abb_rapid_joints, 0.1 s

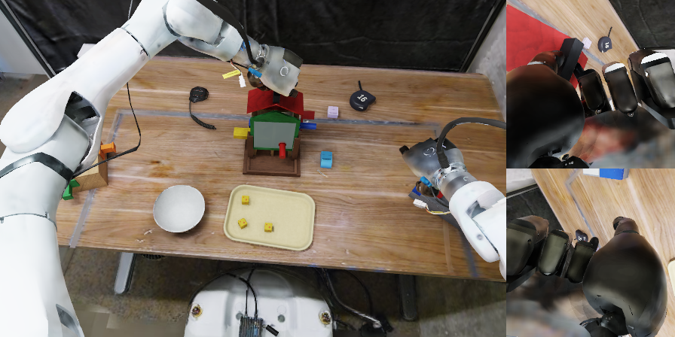R joints -106 -68 40 -148 -55 -12 42, 438 -325 239, 28 -22 -93, -96 -15 -26, 35, tips 3 -135 244, 3 -179 244, 13 -139 144, 30 -147 140, 45 -146 122. L joints -25 28 71 -71 93 -60 18, 650 -13 266, 58 0 -82, -1 -100 0, 14, tips -36 147 235, -37 170 235, -17 145 149, 0 151 138, 18 158 128. Camera 38 19 900, 52 2 -86, 4 -100 0
T_ROB_R: MoveAbsJ [-105.7,-68.4,39.6,-148.0,-54.9,-11.6,42.1], vmax, fine, tool0;
T_ROB_R: g_MoveTo 34.8;
T_ROB_R: Set_thumb [2.8,-135.1,244.0];
T_ROB_R: Set_index [3.2,-179.0,244.2];
T_ROB_R: Set_middle [12.8,-139.4,143.8];
T_ROB_R: Set_ring [29.6,-146.9,139.5];
T_ROB_R: Set_little [45.4,-145.9,122.3];
T_ROB_L: MoveAbsJ [-24.8,27.8,71.0,-71.5,93.2,-60.0,17.9], vmax, fine, tool0;
T_ROB_L: g_MoveTo 13.7;
T_ROB_L: Set_thumb [-36.1,146.9,235.0];
T_ROB_L: Set_index [-37.4,169.8,235.1];
T_ROB_L: Set_middle [-16.8,145.1,148.8];
T_ROB_L: Set_ring [-0.3,151.4,137.6];
T_ROB_L: Set_little [18.2,157.9,127.7];

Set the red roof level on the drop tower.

T_ROB_R: g_MoveTo 36.0;
T_ROB_R: Set_thumb [2.9,-135.5,243.9];
T_ROB_R: Set_little [45.3,-146.0,122.2];
T_ROB_L: MoveAbsJ [-24.5,28.2,70.8,-72.4,92.6,-60.0,17.1], vmax, fine, tool0;
T_ROB_L: g_MoveTo 0.4;
T_ROB_L: Set_index [-37.4,169.6,235.0];
T_ROB_L: Set_little [18.1,158.0,127.6];
